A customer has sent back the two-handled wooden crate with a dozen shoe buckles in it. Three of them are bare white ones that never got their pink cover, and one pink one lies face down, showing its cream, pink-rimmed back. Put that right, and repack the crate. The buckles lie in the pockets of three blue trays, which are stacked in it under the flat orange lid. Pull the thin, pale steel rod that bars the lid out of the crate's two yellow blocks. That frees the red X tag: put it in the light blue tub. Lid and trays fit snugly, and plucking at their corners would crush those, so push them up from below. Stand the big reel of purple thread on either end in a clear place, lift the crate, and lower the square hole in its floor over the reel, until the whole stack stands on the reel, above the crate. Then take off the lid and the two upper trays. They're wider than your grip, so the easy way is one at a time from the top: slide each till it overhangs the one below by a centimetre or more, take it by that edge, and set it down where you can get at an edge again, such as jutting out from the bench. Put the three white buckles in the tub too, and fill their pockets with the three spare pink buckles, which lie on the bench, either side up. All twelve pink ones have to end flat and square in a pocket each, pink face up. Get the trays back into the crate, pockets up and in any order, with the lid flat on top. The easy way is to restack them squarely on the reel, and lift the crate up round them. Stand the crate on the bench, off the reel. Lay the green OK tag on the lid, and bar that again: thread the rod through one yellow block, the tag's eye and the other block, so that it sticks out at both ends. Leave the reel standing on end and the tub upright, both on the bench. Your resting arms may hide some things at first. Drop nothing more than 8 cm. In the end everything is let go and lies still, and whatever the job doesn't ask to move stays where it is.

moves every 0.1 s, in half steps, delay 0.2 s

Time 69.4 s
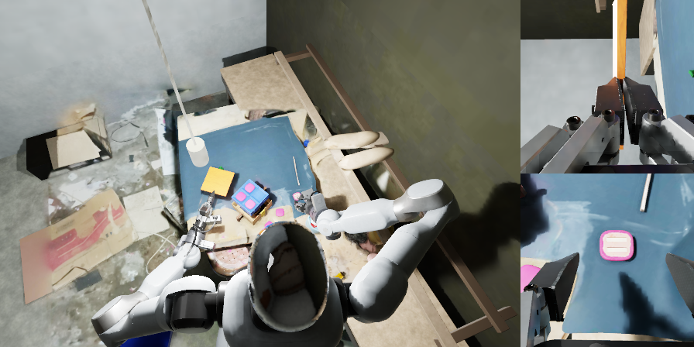C560 R543813398477570567594500533068e622697338 L445795399529498596503600501006e386749262

R491554536501500504490
R493556536
R494548530
R495542526
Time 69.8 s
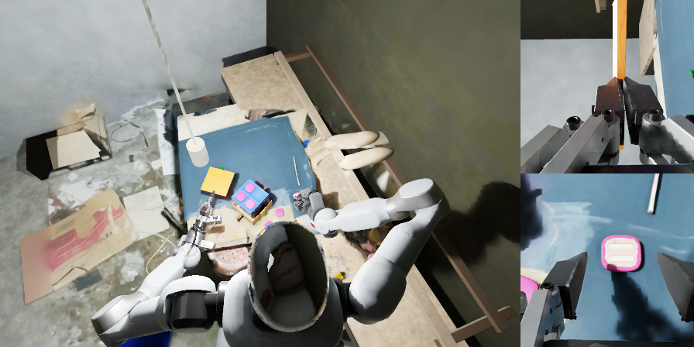C560 R541822403475569568594502533057e619702340 L445795399529498596503600501006e386749262

R499528515
R502516508
R500506502
hold
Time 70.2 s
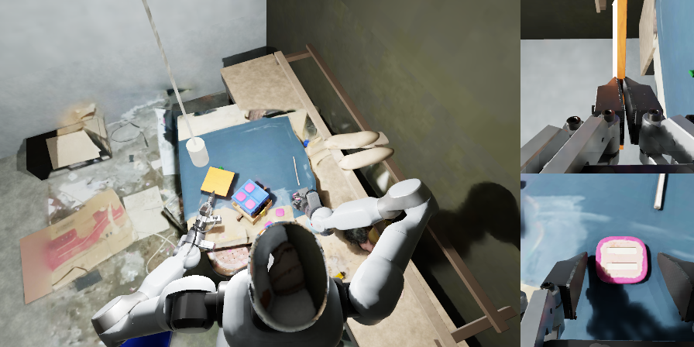C560 R540828406475569568594501533057e615706343 L445795399529498596503600501006e386749262

R500500500500500502460
R500500500500500502460
R500502500500500500460
R502502500500500500463
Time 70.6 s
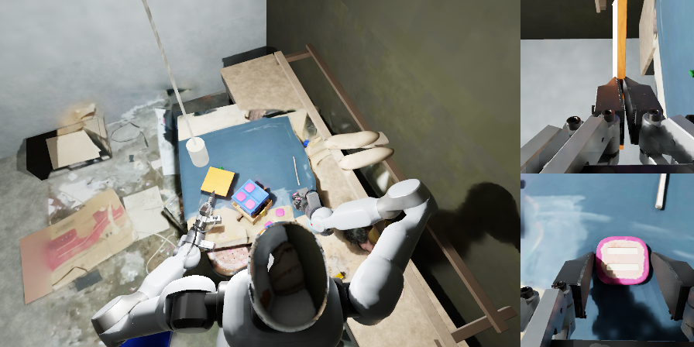C560 R540828407475569568594502533039e615706343 L445795399529498596503600501006e386749262

R502502500500500500463
R504502499500500500463
R500470500
R498438500
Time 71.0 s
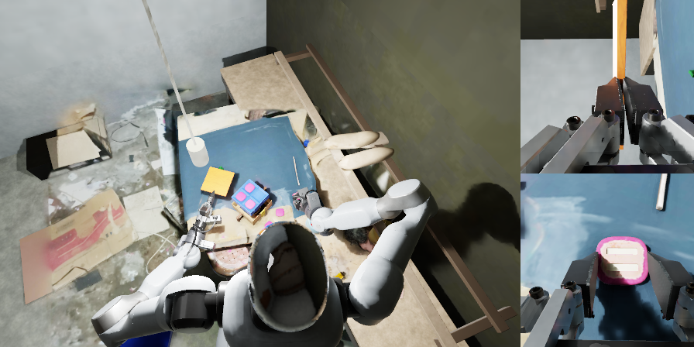C560 R540828407475569568594502533039e615705342 L445795399529498596503600501006e386749262

R496448503
R496478501e513494491
Re509504492
hold
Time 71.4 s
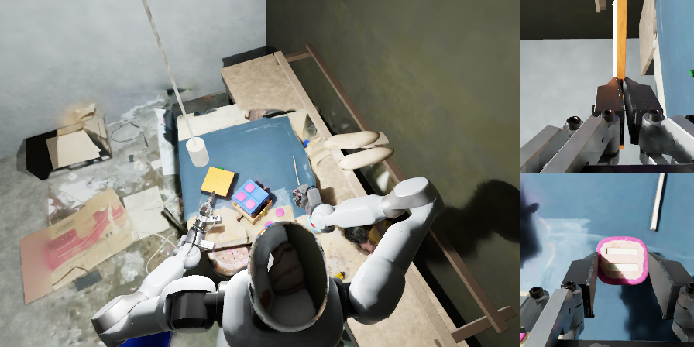C560 R539820407474569568594502533039e618702341 L445795399529498596503600501006e386749262

hold
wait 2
R481468508503494505490
R460436516509490513490
R444416528513488516490
